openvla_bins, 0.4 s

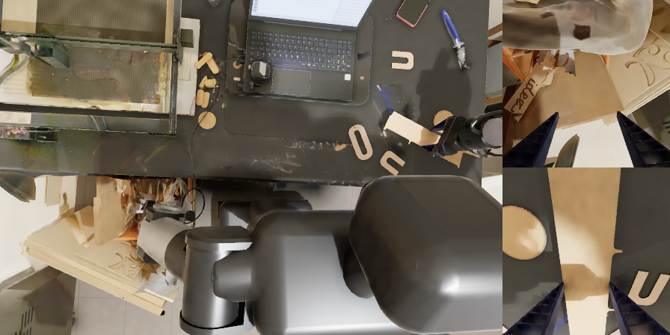R 578 -93 995, -9 1 100, -45 89 -5, 60. L -429 206 1194, -58 16 80, -5 97 -23, 79. Camera 992, 9 -1 -100

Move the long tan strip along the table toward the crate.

96 130 124 128 128 126 48 128 128 128 128 128 128 197
